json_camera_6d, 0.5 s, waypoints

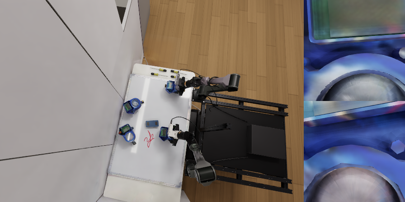R 218 -116 1268, -45 11 88, 20 -95 22, 86. L 150 268 1171, -43 13 89, 19 -95 23, 86. Camera 1288, 0 -24 -97
{"right": {"position": [0.218, -0.116, 1.268], "rotation": [-0.868, -0.278, -0.410, 0.202, -0.954, 0.221], "gripper": 0.086}, "left": {"position": [0.150, 0.268, 1.171], "rotation": [-0.881, -0.272, -0.387, 0.192, -0.953, 0.233], "gripper": 0.086}}

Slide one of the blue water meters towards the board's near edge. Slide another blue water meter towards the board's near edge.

{"right": {"position": [0.216, -0.120, 1.261], "rotation": [-0.855, -0.276, -0.439, 0.197, -0.956, 0.218], "gripper": 0.046}, "left": {"position": [0.152, 0.251, 1.163], "rotation": [-0.872, -0.261, -0.414, 0.190, -0.960, 0.206], "gripper": 0.045}}
